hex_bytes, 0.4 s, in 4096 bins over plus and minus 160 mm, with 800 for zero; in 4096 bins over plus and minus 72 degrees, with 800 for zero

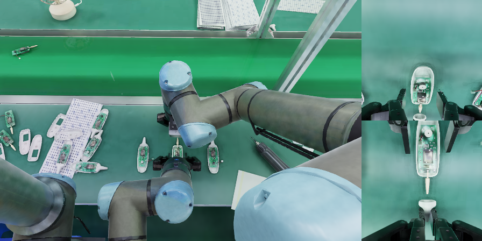R -10 746 351, 0 100 6, -100 0 1, 12. L -10 743 243, 1 82 57, -100 0 1, 49. Camera 770, 0 89 45, 100 0 0

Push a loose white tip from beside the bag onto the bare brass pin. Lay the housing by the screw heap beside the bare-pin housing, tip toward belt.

80A80181F8008027F4FFB8228048448028007F87AE
